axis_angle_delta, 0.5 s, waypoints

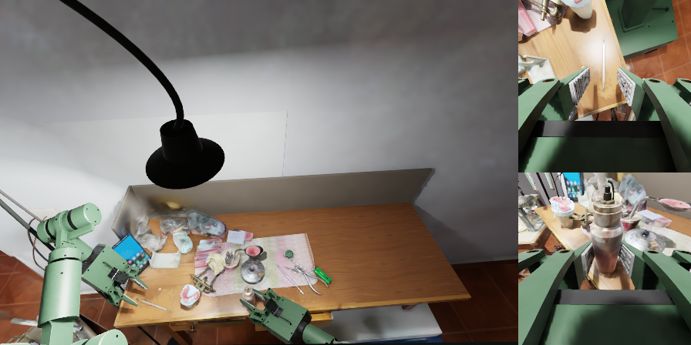R 400 41 50, 54 67 -50, 78 -63 0, 36. L 402 394 80, -9 -28 -96, -95 30 0, 44. Base. Camera 111 -1 903, 71 0 -70, -1 -100 -1

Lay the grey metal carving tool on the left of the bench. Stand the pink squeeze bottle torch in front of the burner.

right position: 0.0 0.0 0.0; gripper: 2.9
left position: 0.0 0.0 0.5; gripper: 4.6
base: 0.0 0.0 0.0
